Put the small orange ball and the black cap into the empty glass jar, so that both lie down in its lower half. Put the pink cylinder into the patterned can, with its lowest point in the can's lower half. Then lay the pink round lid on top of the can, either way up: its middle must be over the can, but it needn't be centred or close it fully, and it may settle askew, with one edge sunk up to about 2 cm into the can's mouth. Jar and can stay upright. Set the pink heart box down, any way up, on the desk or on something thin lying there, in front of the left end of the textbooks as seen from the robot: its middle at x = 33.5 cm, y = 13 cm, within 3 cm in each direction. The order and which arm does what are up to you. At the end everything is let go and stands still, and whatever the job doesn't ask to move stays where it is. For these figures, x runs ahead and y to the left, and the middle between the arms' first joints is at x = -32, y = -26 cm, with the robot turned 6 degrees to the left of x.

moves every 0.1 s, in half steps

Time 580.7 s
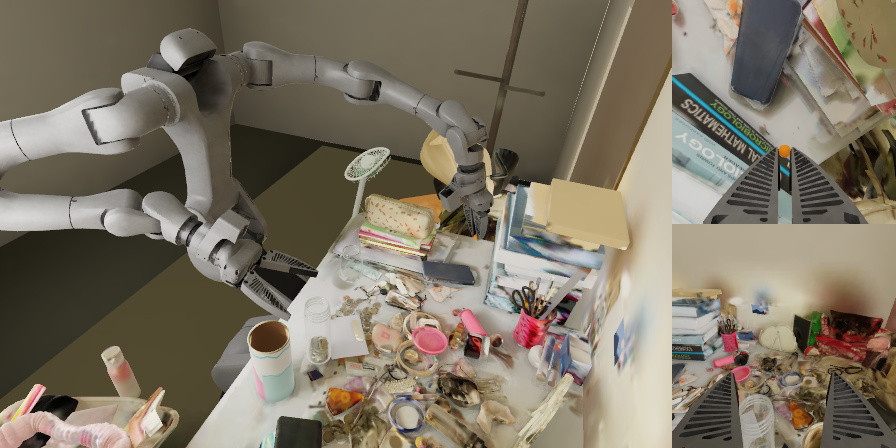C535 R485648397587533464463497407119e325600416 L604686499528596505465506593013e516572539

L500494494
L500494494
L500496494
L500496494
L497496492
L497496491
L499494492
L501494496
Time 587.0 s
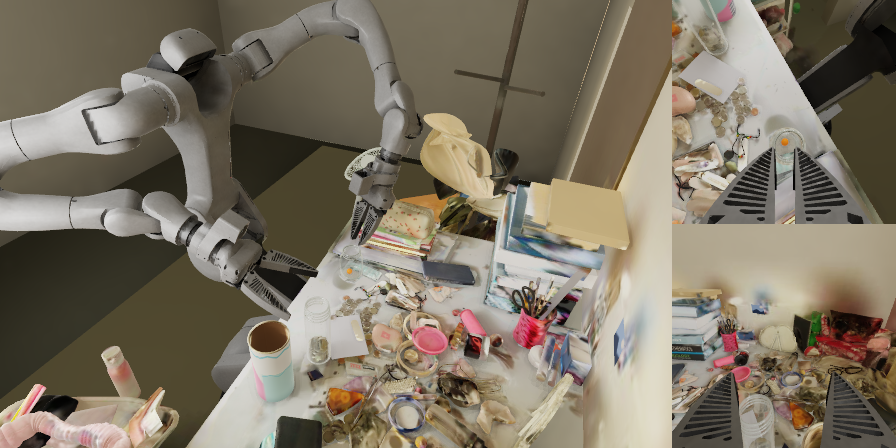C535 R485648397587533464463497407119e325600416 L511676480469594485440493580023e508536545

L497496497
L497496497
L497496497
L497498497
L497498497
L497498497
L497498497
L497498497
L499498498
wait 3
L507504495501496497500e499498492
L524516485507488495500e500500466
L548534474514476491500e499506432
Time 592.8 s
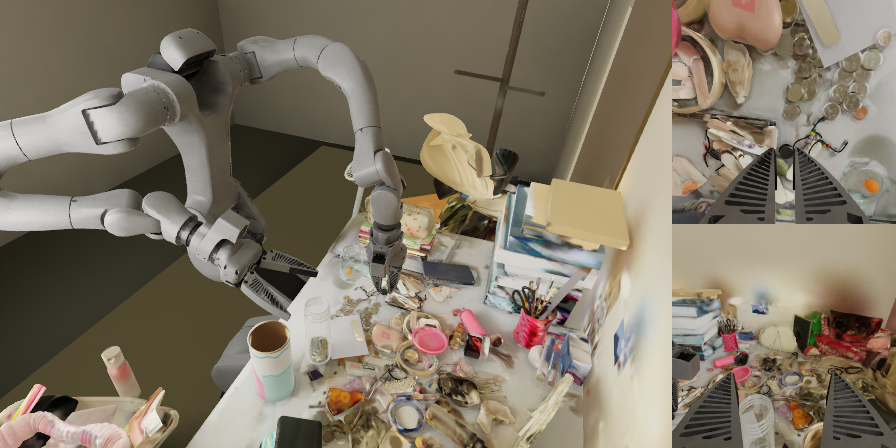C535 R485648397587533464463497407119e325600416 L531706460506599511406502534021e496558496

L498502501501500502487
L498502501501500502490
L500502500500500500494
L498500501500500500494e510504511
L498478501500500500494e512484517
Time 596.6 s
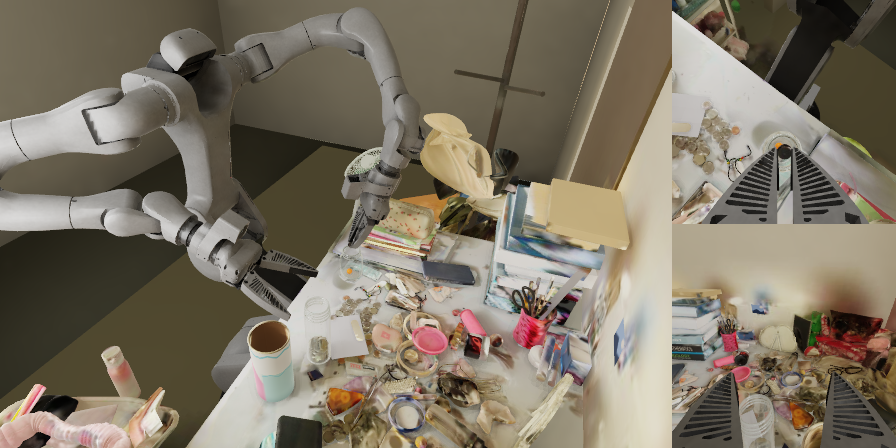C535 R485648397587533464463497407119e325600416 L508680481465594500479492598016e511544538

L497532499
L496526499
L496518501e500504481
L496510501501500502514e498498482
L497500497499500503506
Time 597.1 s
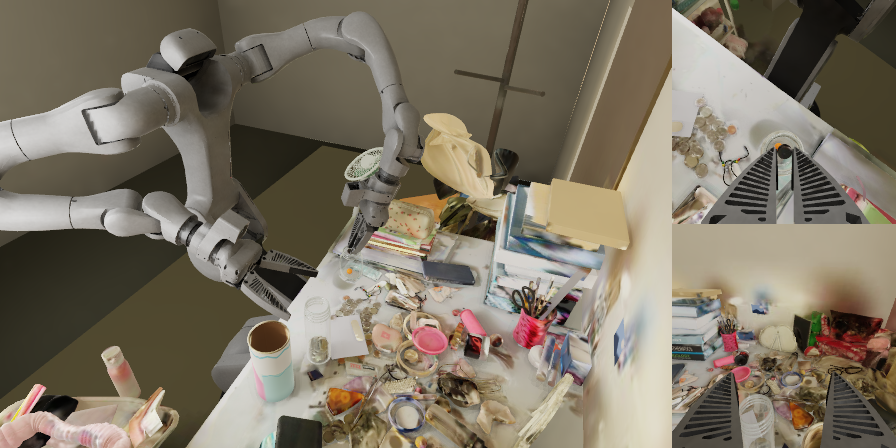C535 R485648397587533464463497407119e325600416 L508685481465594500480492598020e511546535

L499498496
hold
L497484499
L497470499
L501460491504502499500
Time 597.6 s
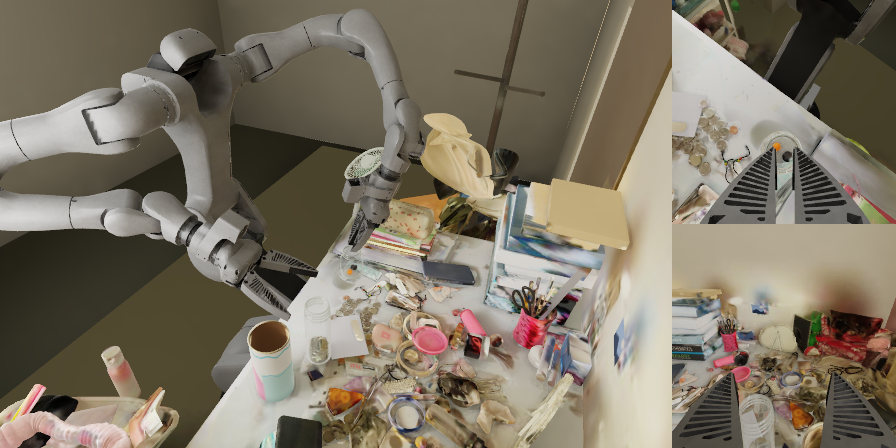C535 R485648397587533464463497407119e325600416 L508682481465594501480491598022e511544535

L506458481507502495500e481468466
L507466478505502496540e481472466
L509474488502500499540
L502486495500500500540
L499494496498500501527
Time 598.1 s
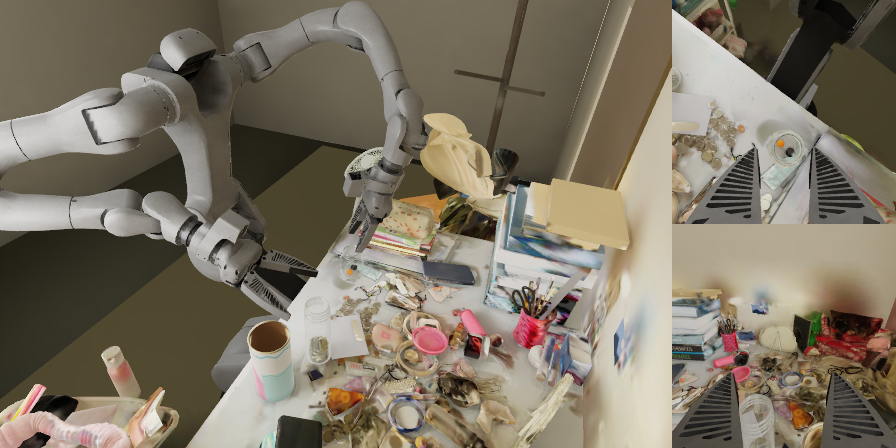C535 R485648397587533464463497407119e325600416 L509675478467594504480489597073e508540531

L497498497498500501516
L499498496500500500506
hold
hold
hold
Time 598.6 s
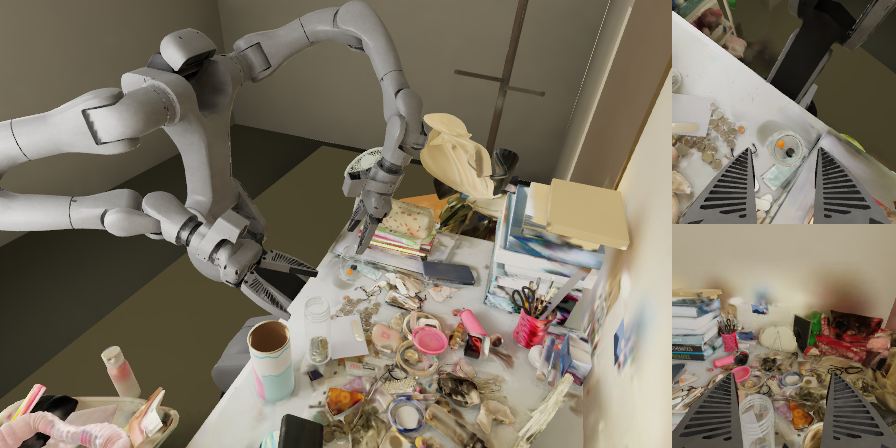C535 R485648397587533464463497407119e325600416 L509675478467594504481489598083e508539531

hold
hold
hold
hold
hold
L511510494499504496500e498504490
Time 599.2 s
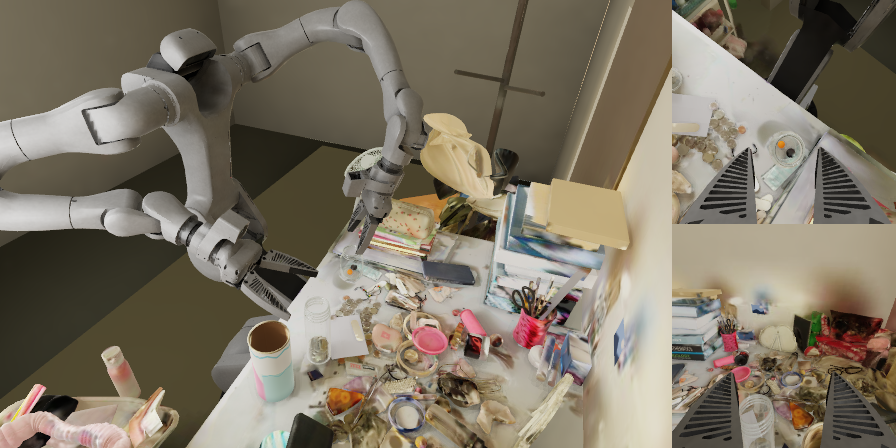C535 R485648397587533464463497407119e325600416 L510675478467594503481490598083e507540529

L542532470498514484500e494510460
L578558438495528468500e486520420
L593574398491544457500e471530389
L586572362489558451500e456540371
L557562328485568452500e440548369
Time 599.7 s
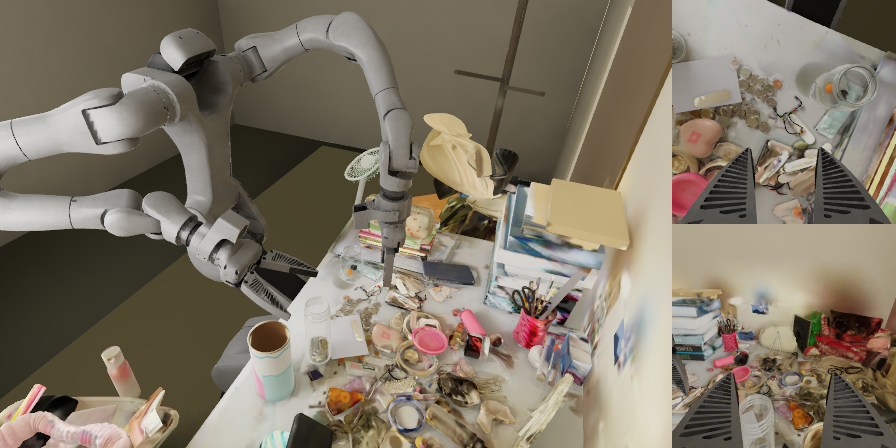C535 R485648397587533464463497407119e325600416 L532689454502600500512500599083e501545509

L519552310483572459500e430552376
L481540318487568469500e426552395
L458530349490556478500e435546421
L460522406493536488500e455530452
L476514464499516496500e481514482
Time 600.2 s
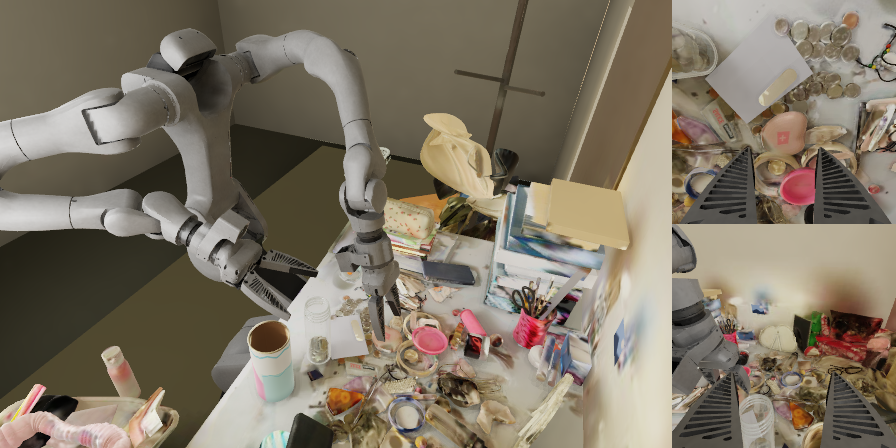C535 R485648397587533464463497407119e325600416 L530695418520596484553503584083e487554489

L492508496
L497506503
L495504504
L497504503
L497504503
L497504503
L497504503
L497504503
L497504503
L495504504
L495504504
L497504503
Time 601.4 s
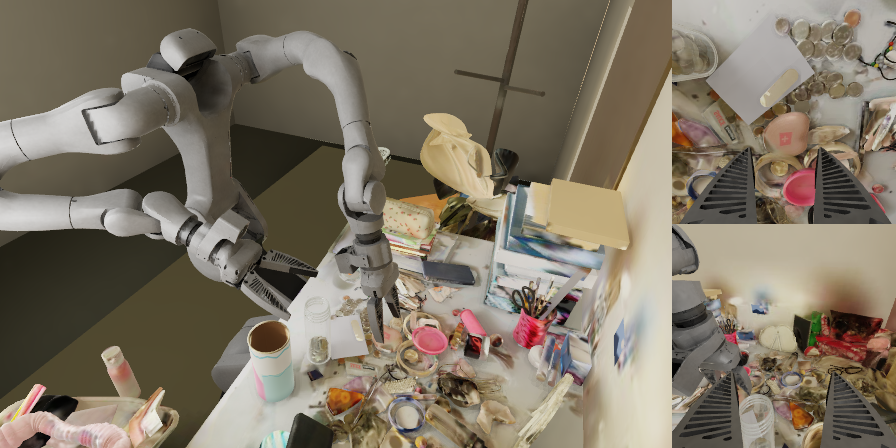C535 R485648397587533464463497407119e325600416 L530696418520597484554503584083e487555488

hold
L498502501
L498502501
L497502503
L497504503
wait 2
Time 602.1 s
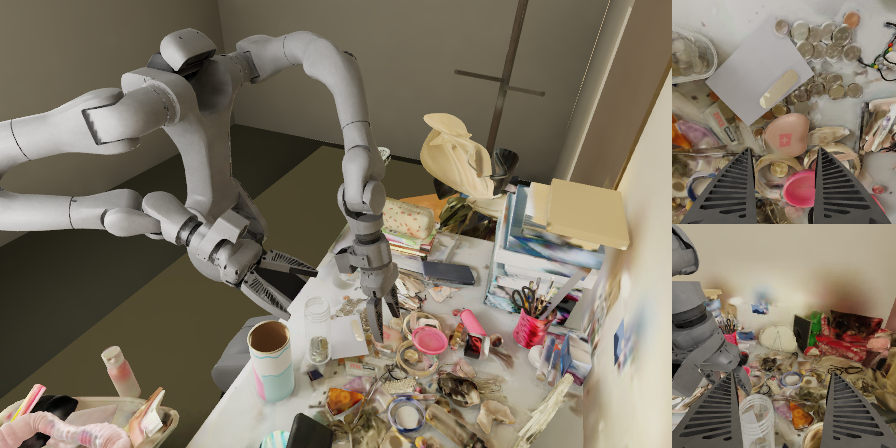C535 R485648397587533464463497407119e325600416 L529696418520597484555502584083e487555488

hold
L503516497
L505526496
L502528499e520530510
L498526501e527526516
L498526505
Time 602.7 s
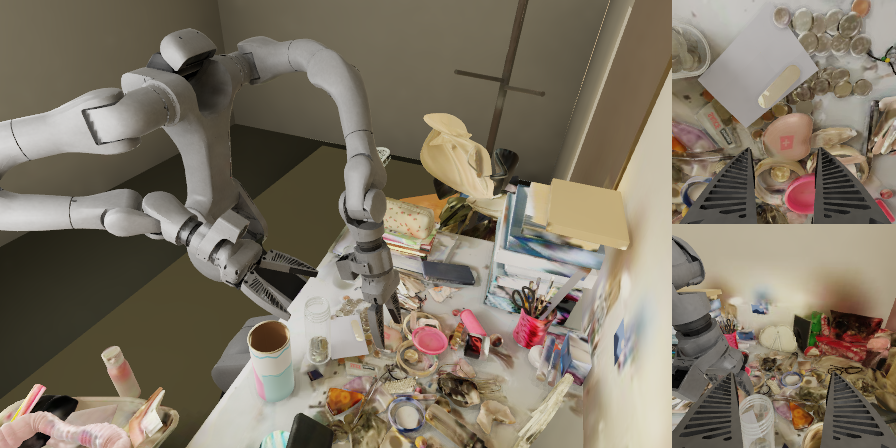C535 R485648397587533464463497407119e325600416 L530701417520597484555502583083e490560489

L499522504
L501514502
L501512502e520516514
L501514502e523518517
L500516506
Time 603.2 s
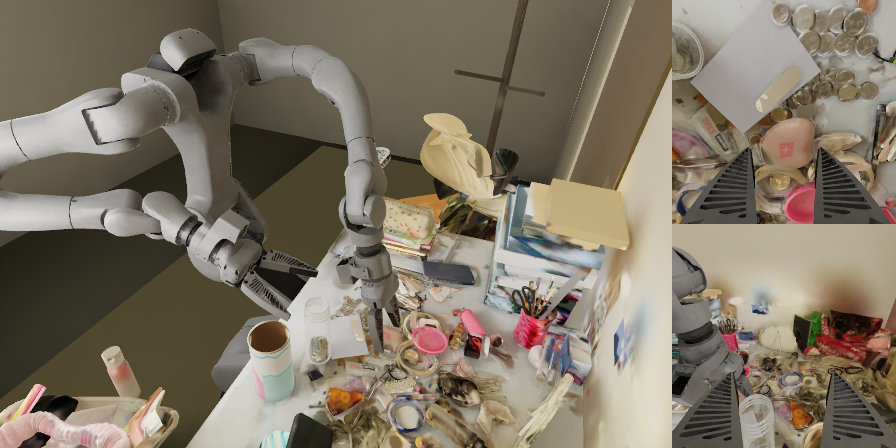C535 R485648397587533464463497407119e325600416 L530704417520597484555502583083e493564491

L501512504
L502506499
L500504500e510508509
Le510506509
L499506504
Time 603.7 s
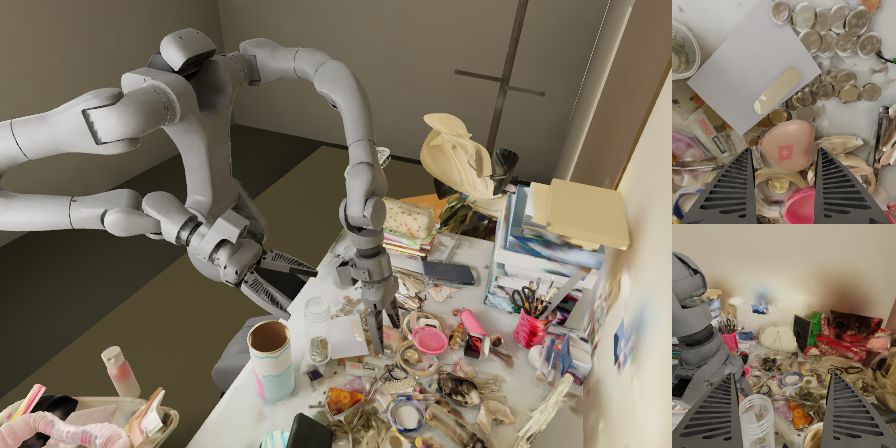C535 R485648397587533464463497407119e325600416 L530705417520597484555503584083e494566492

hold
hold
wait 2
L502500499500500500492
L502500499500500500492
L498500501500500500485
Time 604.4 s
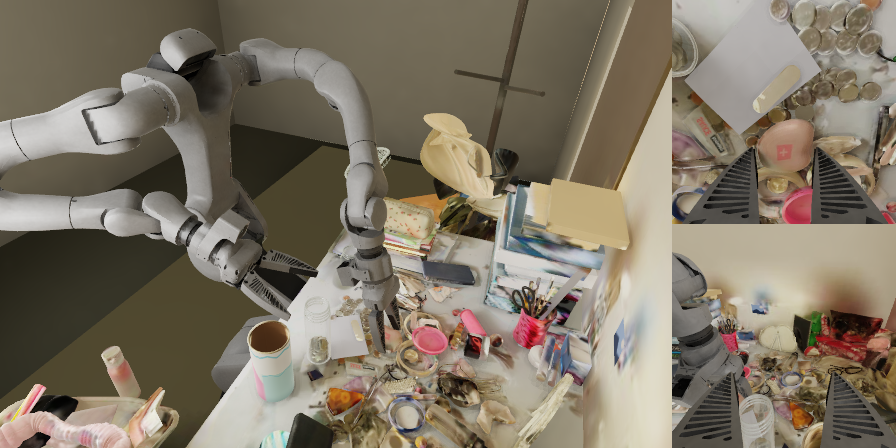C535 R485648397587533464463497407119e325600416 L531705417520597484555503584072e494566492

L496500501500500500490e512504510
L498498501500500500495e514506514
L499502504
L499484503
L498464501500502500506
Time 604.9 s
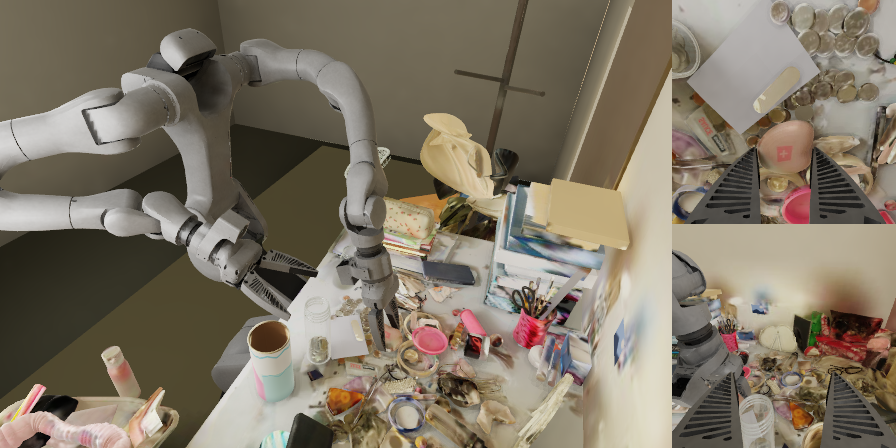C535 R485648397587533464463497407119e325600416 L530703418521597484555502584069e496565494

L509436514502500499500
L519420529504498501500
L532412542506496498500e519438540
L539412548506496498500e517440541
L540414552506496500500
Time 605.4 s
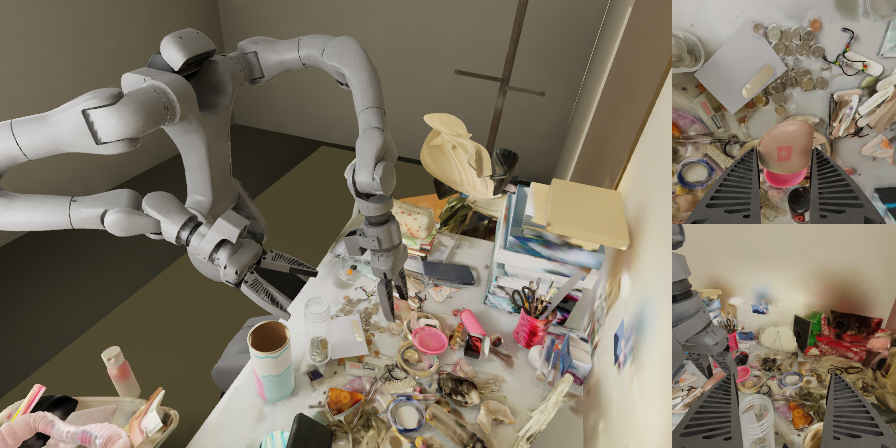C535 R485648397587533464463497407119e325600416 L536685426522597488553498585069e500553501

L540412552508496499500
L524442530
L507476508
L496496499
L494498500
L494498500
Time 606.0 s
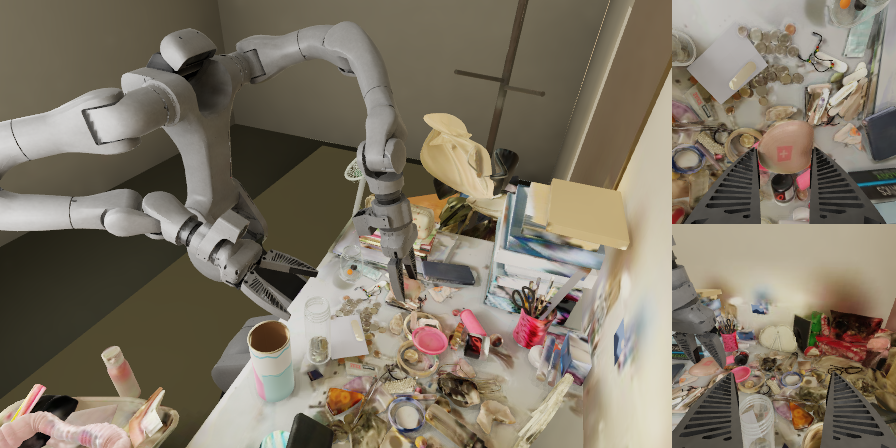C535 R485648397587533464463497407119e325600416 L541676432523597492552495586069e500547505

L496498499
L497496499
L496496499
L495498498
L495498498
L496498499
L496498499
L496498499
L496498499
L496498499
L496498499
L496498499
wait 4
L536504510496484499500e510508511
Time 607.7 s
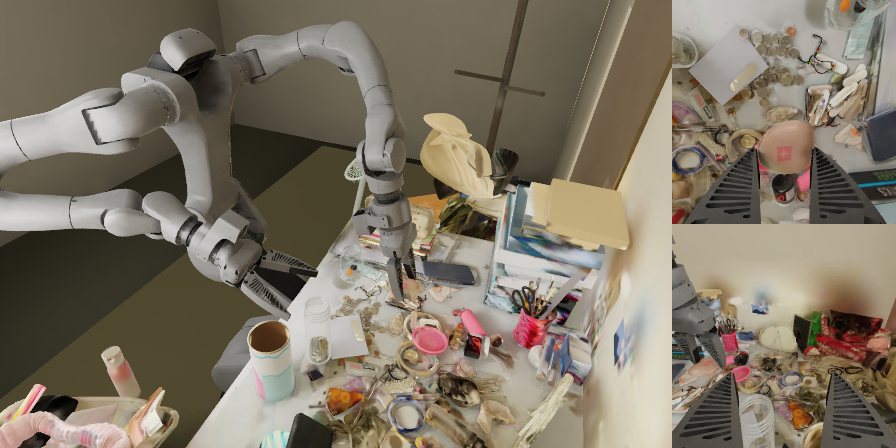C535 R485648397587533464463497407119e325600416 L541676432522597492550496586069e501548506

L631518557485446501500e534530536
L740542645478402499500e559560570
L678536623487428498500e542548553
L689556693490416497500e542560563
L714578797492390495500e546580586
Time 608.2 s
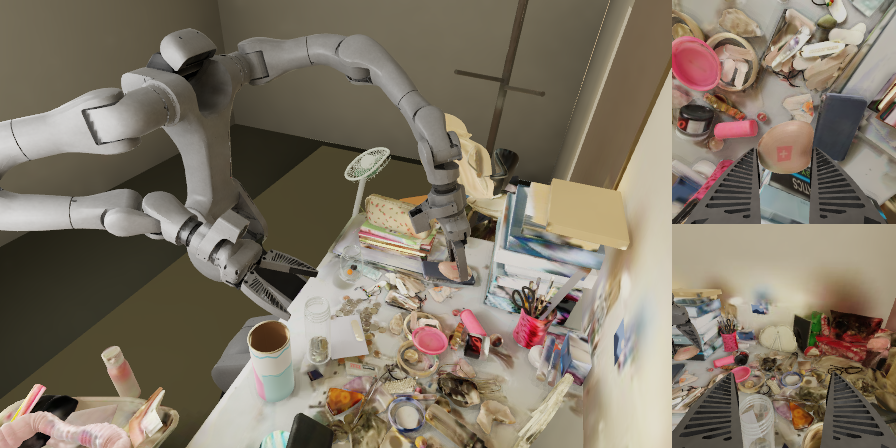C535 R485648397587533464463497407119e325600416 L578682455527596493496508600069e509556517

L659562747500418494500e533560567
L596554729502434495500e520550556
L567542691501446496500e514540546
L545528637503466497500e510526533
L506512534502492499500
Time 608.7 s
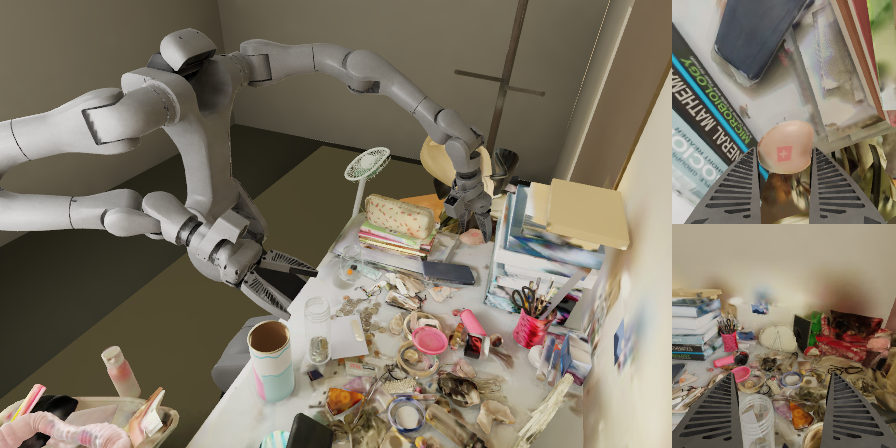C535 R485648397587533464463497407119e325600416 L607694509531595510442510581069e515568531

L498506505
L499504504
L505500507
L504500505
L502502506
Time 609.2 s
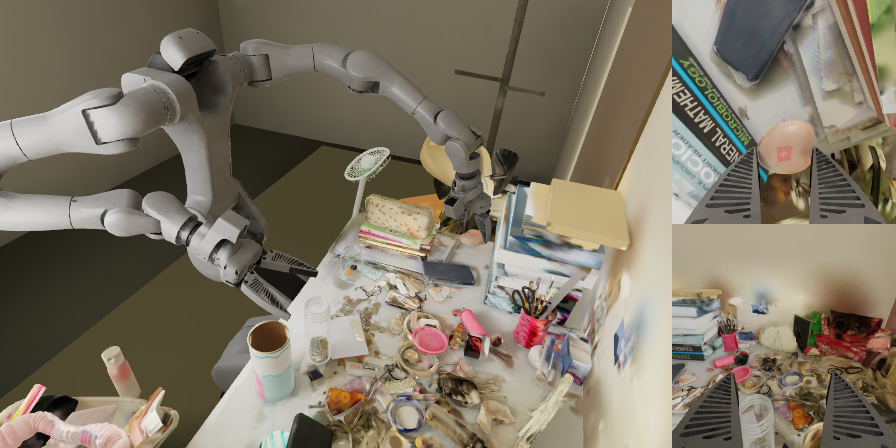C535 R485648397587533464463497407119e325600416 L607694509530595511442510581069e515568531

L501502504
L502502506
L502502506
L501502504
L502502506
L502502506
L502502506
L502502506
L502502506
L501502504
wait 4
L500516500
L500530500
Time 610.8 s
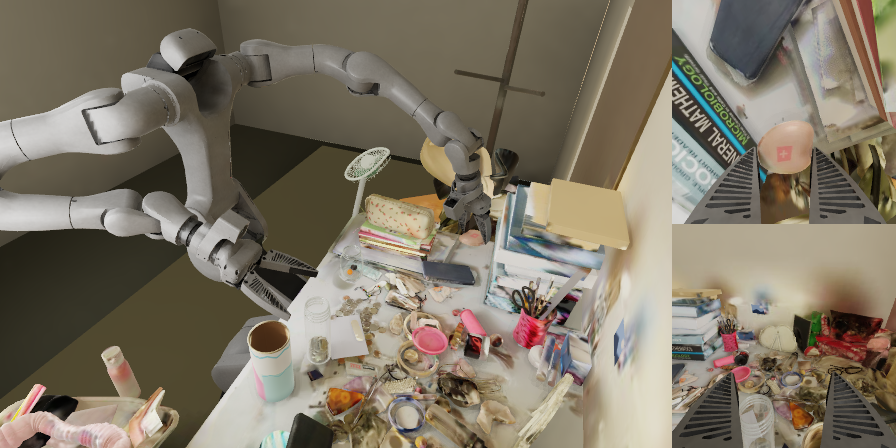C535 R485648397587533464463497407119e325600417 L607696509531594512442509581069e515570530

L497540499
Re494514525 L497542497
Re494516532 L496534495
R501498496 L495526493
L497516492
